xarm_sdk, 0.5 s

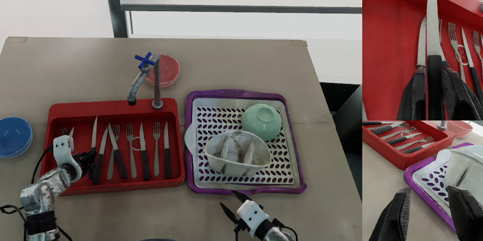R 257 -173 95, 74 61 -29, 67 -70 23, 39. L 405 203 69, 75 -34 -57, -1 -87 50, 16. Camera 12 2 885, 52 -6 -85, -3 -100 6
right.set_servo_cartesian([256.7, -172.8, 95.2, 141.5, -67.9, 80.0])
right.set_gripper_position(402)
left.set_servo_cartesian([405.1, 202.9, 68.6, 138.7, -41.1, 29.2])
left.set_gripper_position(162)

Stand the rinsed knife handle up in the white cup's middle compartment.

right.set_servo_cartesian([269.0, -154.1, 128.9, 113.0, -47.2, 106.9])
right.set_gripper_position(394)
left.set_servo_cartesian([403.4, 152.1, 102.4, 109.2, -32.1, 44.3])
left.set_gripper_position(0)
